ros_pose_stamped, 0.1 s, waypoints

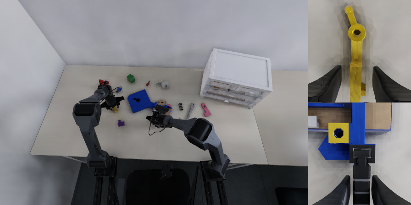R 258 -3 26, 24 -9 -97, -35 -94 0, 25. L 363 309 20, -1 0 -100, 46 -89 -1, 37. Camera -93 13 992, 46 2 -89, 3 -100 -1
right_pose: {position: {x: 0.2577, y: -0.0028, z: 0.0255}, orientation: {x: 0.976, y: -0.175, z: 0.128, w: 0.022}}
right_gripper: {position: 0.0245}
left_pose: {position: {x: 0.3627, y: 0.3092, z: 0.0198}, orientation: {x: -0.972, y: -0.236, z: 0.005, w: 0.002}}
left_gripper: {position: 0.0365}

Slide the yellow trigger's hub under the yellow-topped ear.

right_pose: {position: {x: 0.2576, y: -0.0029, z: 0.0250}, orientation: {x: 0.975, y: -0.178, z: 0.127, w: 0.025}}
right_gripper: {position: 0.0244}
left_pose: {position: {x: 0.3606, y: 0.3111, z: 0.0154}, orientation: {x: -0.972, y: -0.236, z: 0.002, w: 0.001}}
left_gripper: {position: 0.0364}
